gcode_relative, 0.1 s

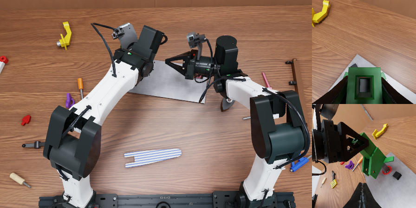R 432 -23 152, 25 95 -18, 71 -30 -63, 0. L 473 112 148, 64 30 -71, 42 -91 0, 32. Camera 27 32 912, 33 -1 -95, -2 -100 0

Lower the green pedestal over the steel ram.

T2 G91 G1 X0.0 Y0.0 Z0.0 A0.0 B0.0 C0.0 S0.0
